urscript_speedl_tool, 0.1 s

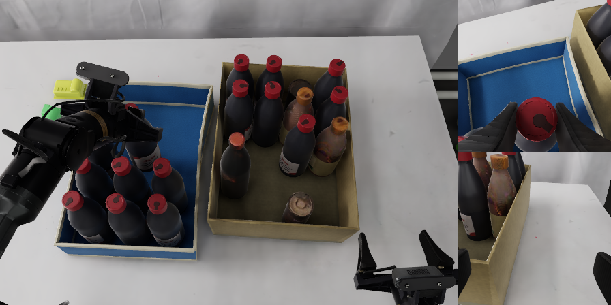R 290 699 190, -4 26 97, 100 -2 5, 100. L -167 609 389, 20 72 67, 95 2 -30, 31. Camera 865, 1 89 46, 100 -1 0

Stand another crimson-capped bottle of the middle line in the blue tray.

speedl(in_tool([0.000, 0.000, 0.000, 0.00, 0.00, 0.00]), a=5) # right
rq_move(0) # right
speedl(in_tool([-0.050, -0.024, 0.034, 0.00, 0.00, 0.00]), a=5) # left
rq_move(255) # left
